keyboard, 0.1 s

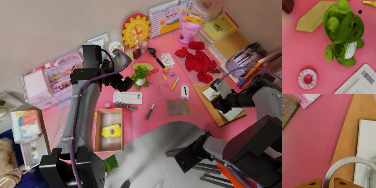R 336 618 234, -30 90 31, 77 5 63, 6. L -81 541 333, 45 73 51, 74 2 -68, 92. Camera 702, 0 92 40, 100 0 0

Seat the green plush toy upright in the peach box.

R> d10 f1 e1 x6 L> d2 w4 e1
